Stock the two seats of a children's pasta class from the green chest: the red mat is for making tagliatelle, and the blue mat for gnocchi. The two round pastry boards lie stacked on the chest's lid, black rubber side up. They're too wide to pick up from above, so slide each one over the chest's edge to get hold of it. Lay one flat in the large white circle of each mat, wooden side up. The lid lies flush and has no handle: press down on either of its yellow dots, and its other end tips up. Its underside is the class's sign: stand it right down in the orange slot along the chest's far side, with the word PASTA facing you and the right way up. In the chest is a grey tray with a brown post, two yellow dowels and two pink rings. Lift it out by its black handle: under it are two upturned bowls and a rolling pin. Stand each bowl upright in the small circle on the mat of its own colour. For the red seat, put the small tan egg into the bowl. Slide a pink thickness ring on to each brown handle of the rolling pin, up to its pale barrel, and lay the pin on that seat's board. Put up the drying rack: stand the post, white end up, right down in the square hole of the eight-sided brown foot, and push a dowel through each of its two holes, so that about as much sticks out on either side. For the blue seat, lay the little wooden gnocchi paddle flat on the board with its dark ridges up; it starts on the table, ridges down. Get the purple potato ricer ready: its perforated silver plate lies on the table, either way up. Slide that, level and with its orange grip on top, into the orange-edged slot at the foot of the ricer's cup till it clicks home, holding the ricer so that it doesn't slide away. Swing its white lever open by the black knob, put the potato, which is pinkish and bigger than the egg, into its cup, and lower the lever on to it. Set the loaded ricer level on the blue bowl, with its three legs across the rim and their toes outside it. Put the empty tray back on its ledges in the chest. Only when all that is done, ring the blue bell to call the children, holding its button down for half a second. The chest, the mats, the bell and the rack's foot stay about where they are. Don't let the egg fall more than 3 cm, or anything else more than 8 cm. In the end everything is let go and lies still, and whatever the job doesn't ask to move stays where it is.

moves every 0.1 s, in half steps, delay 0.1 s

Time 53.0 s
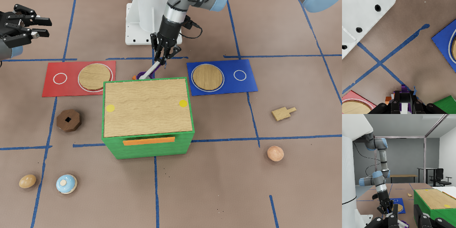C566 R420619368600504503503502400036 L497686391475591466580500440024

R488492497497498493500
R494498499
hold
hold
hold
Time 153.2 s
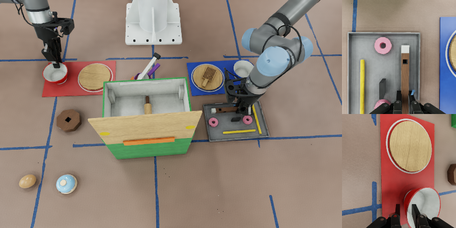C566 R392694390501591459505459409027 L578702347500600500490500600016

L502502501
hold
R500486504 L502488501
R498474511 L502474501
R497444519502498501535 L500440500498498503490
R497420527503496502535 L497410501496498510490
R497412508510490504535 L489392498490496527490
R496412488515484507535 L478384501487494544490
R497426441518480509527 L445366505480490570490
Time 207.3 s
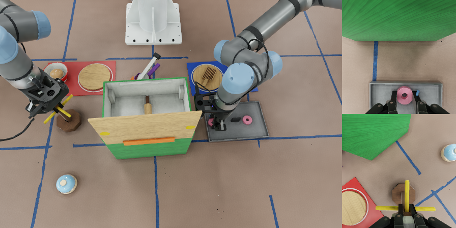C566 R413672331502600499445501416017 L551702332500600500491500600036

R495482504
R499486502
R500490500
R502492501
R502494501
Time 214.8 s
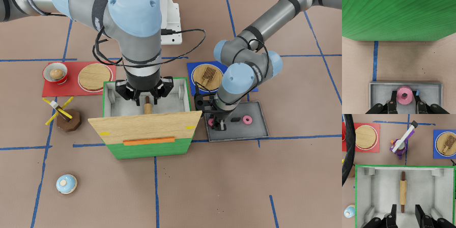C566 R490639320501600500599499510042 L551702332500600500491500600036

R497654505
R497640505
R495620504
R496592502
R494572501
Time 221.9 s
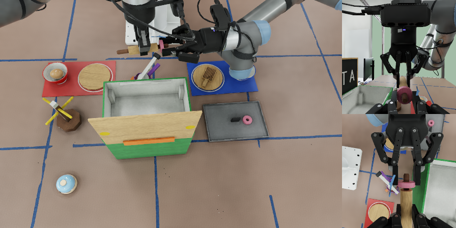C566 R486629358499600500522500402024 L498628361402500478478500598035

L491500499501500498515
L496502500501500498515
L498502499501500498515
L497500501500500500515
L499500502500500500514
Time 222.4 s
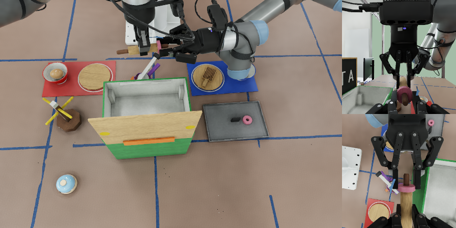C566 R486629358499600500522500402024 L496629360402500478478500598043

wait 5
L515500502
L529500506
L567502514499500497500
L602504519501500494500
L621510517503500476500
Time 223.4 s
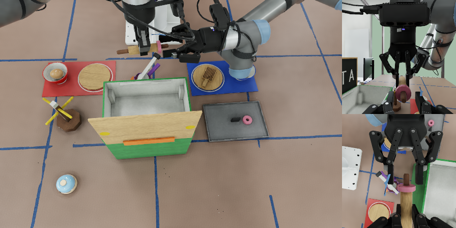C566 R486629358499600500522500402024 L499629362402500478478500598050

L631516514506500461500
L649542499511500434500
L666564484512502413500
R499500502500506500490 L683592464516502399500
R499500502500514500490 L697612446518502393500
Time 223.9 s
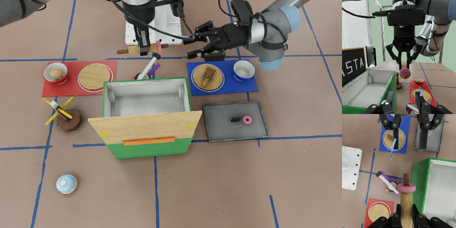C566 R486629358499600500522500402024 L519633362405525479479503598050

R500500500498534499490 L702628433518502393500
R500500500498552499490 L703638424518504396500
R500500500498578499490 L700644418519504398500
R502500501500600500490 L698648414519506401500
R502498501500618500490 L696648410521506400500
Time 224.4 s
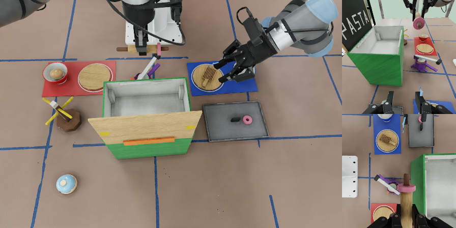C566 R486629358499600500502500400024 L548653352433572484483506598050

R500498500500630500490 L696648410522506398500
R500498500500638500490 L681636418522506401500
R502498501500640500490 L672624426523506403500
R502498501498642499490 L639596443518506422500
R502498501498642499490 L609572458516506437500
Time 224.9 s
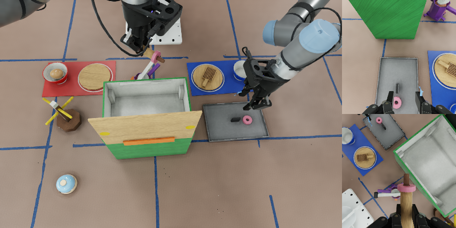C566 R485629358499600500439499420024 L575675339478597494488503599050

R502498501498644499490 L573544475509504459500
R502498501500644500490 L545526485506502475500
R502498501500644500490 L524512492504500486500
R502498501500644500490 L511506497503500492500
R502498501500644500490 L506504499
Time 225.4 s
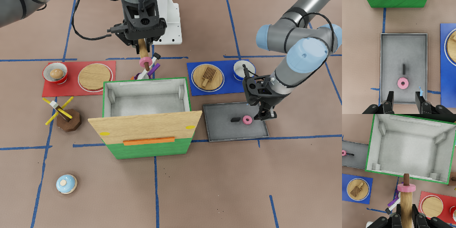C566 R485629358499600500401499483024 L585682335499600500491500600050

R503498499500644500490
R503498499500644500490
R503498499500642500490
R503498499498640499490
R503498499498638499490
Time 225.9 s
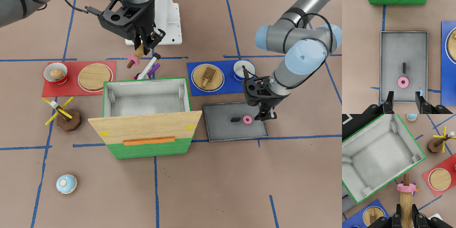C566 R485629358499600501416499555024 L586682335501600500491500600050

R503498499498626499490
R503498499500612500490
R503498499500588500490
R503498499500566500490
R503498499500542500490
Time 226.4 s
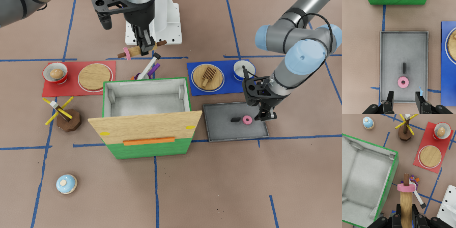C566 R485629359499600500464499593024 L586682335501600500491500600050

R503498499500526500490
R501498498500514500490
R501498498500506500490
hold
hold
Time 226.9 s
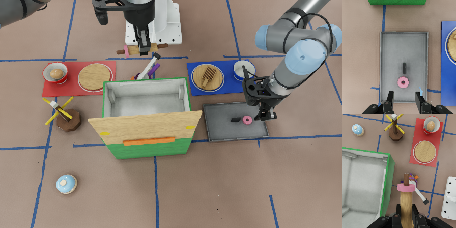C566 R485629359499600501478499597024 L586682335501600500491500600050

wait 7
L500516500
L500530500
L500568500
L500600500
L500606500
L500602500
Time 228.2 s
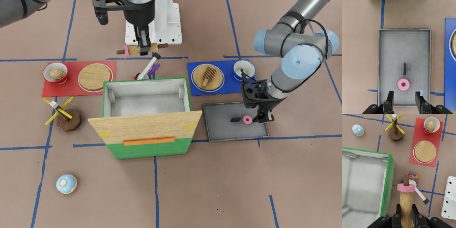C566 R486629358499600501478499598024 L586689335501600500491500600050

L499584502
L499568502
L499546502
L499530502
L497516501499500502460
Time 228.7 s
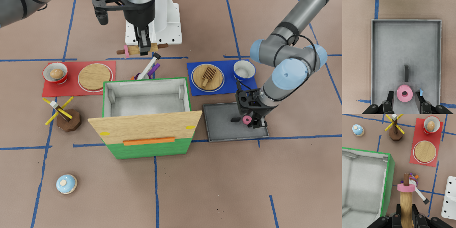C566 R486629358499600501478499598024 L586700335501600500491500600050

L497508501499500502460
L498504499499500502460
hold
L500500500500500500461
L502498501501500498464
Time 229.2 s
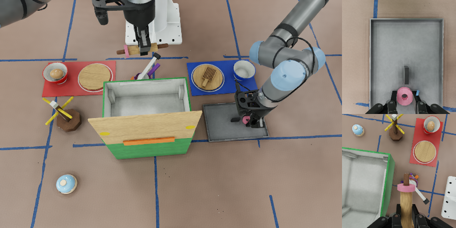C566 R486629358499600501478499598024 L586702335500600500491500600036

L502498501501500498464
L502498501501500498464
hold
hold
hold
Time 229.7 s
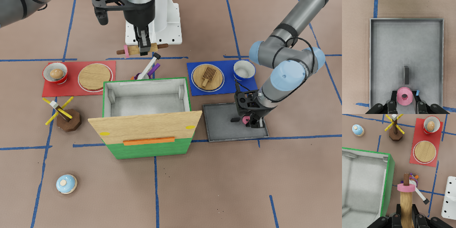C566 R486629358499600501478499598024 L586702335500600500491500600036

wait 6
L502486501
L502472501
L501436503500500504490
L496402502498500511490
L481360512493496538490
L463330522488494561490
L431312539483494579490
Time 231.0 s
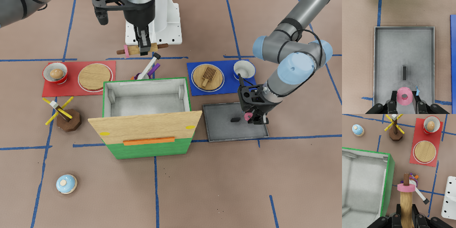C566 R486629358499600501478499598024 L585693336494600499490501600036

L407302555481492590490
L382306572482494593490
L365312583482494593490
L351322591483494591490
L339332595486496590490
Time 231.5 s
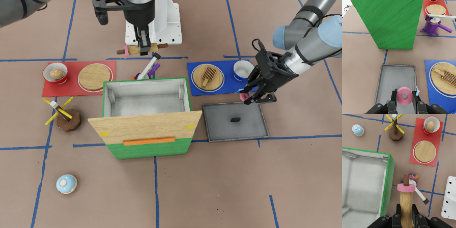C566 R486629358499600501478499598024 L570666343452587488485505599036

L328344597486496590490
L319352597488496591490
L311362591488496594490
L305370585486498597490
L308388569487498600490
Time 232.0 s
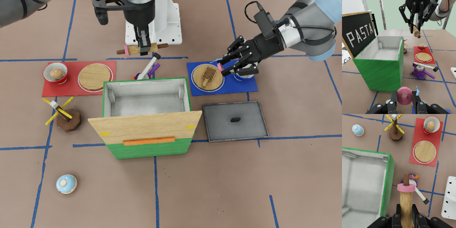C566 R486629358499600501478499598024 L543644357418555481480505598036

L317406555487498600490
L343428536490498588490
L367448520492498573490
L397466506495498549490
L417480497497500531490
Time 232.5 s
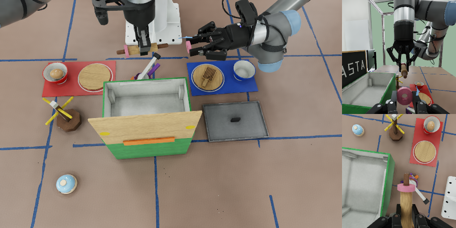C566 R486629358499600501478499598024 L517631364403510478478501598036

L444488495498500515490
L465494495497500508490
L481496497
L489496498
L494496499
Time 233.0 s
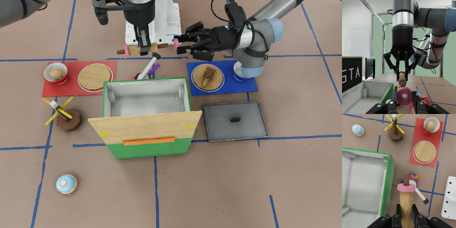C566 R486629358499600501478499598024 L509629364402500478478500598036

L497496498
hold
hold
hold
hold
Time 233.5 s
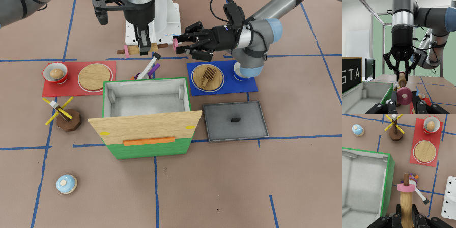C566 R486629358499600501478499598024 L508629364402500478478500598036

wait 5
L495498497
L489494495
L483494494
L478494493
L478496493
L478498493
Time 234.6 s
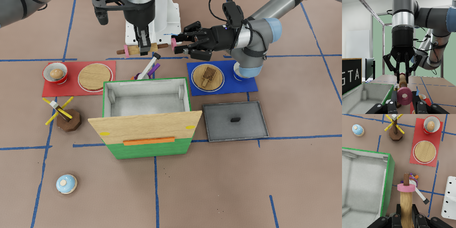C566 R486629358499600501478499598024 L507628363402499478478501598036

L478500493
L477500495
L477502495
L476502497
L472502496
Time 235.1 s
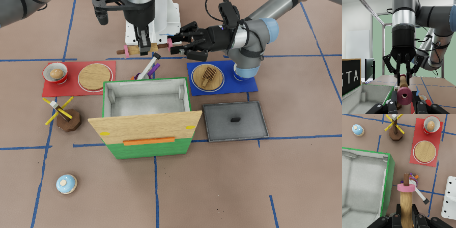C566 R486629358499600501478499598024 L504627362402499478478501598036

L465502495
L462502493
L458502492
L462502493
L465502495
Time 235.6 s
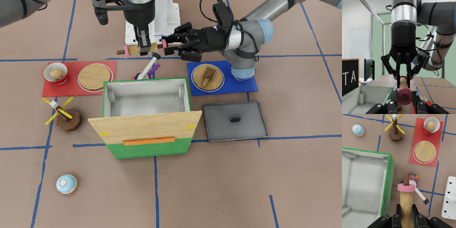C566 R486629358499600500478499598024 L499627361402499478478501598036

L474502496
L483502497
L489502498501500498515
L493502500500500500514
L496502500500500500514
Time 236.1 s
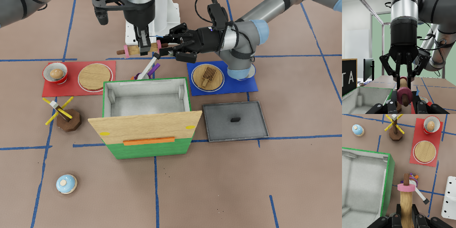C566 R486629358499600501478499598024 L496627360402500478478501598036

L497502501500500500514
L497502501500500500514
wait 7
L512500503
L525500506
L554500512
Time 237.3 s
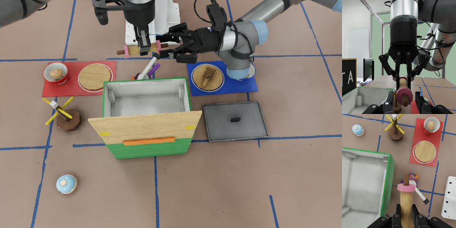C566 R486629358499600501478499598024 L496628360402500478478501598050

L578498518
L579502517494500494538
L573504515489500488538
R492508505 L545512512475502472538
R483516508 L521520508462504459538
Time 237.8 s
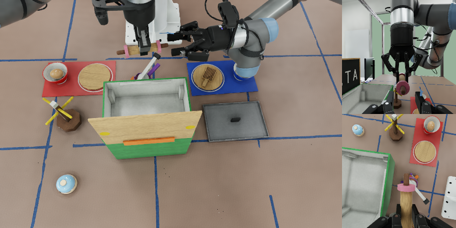C566 R486629358499600501478499598024 L505628363402501478478503598055

R457542520 L495534508443510441527
R433564529 L479544508428516427513
R400594543 L464558508413528410500
R374618553 L456566510403540399500
R356634561 L450574511398554391500
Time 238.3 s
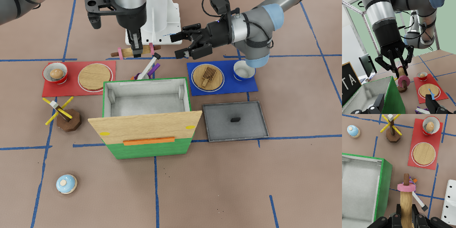C566 R478636361499600501478499598024 L504634364405526480490538592088

R344644568 L447580514398566389500
R338650571 L443582516403582387500
R335652571 L441584519409592389500
R335652571 L440586521419606388500
R335652571 L440586521426616388500
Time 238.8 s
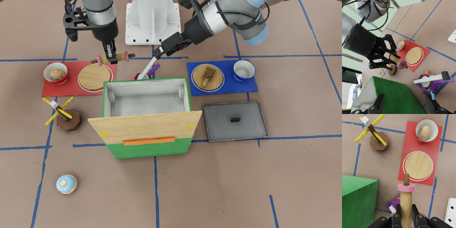C566 R456658371499600501478499598024 L495646366426565484547567557088

R347638567 L440584521437628390500
R360626561 L441582522449636390500
R389598549 L445576520461638397500
R416574537 L451572519475638401500
R445548524 L459558517485626415500
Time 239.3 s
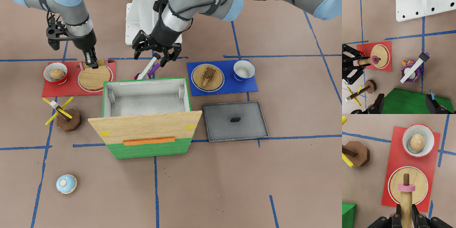C566 R434678380500600501478499597024 L486658368463592492593537496088

R465530514 L467546515495610426500
R481518507 L477530514501584446500
R489510503 L485520509503560462500
R494506501 L491512506503538476500
L495506504501522487500
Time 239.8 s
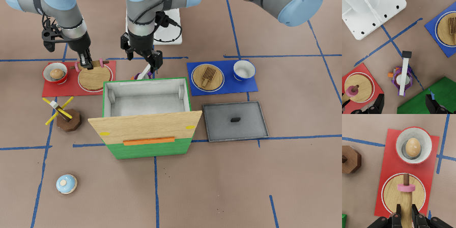C566 R429683383500600501478499597024 L481665370495600499584504446088

L497504501500510493500
R503498499 L499502502500504496500
R503496499
R503496499
R503496499
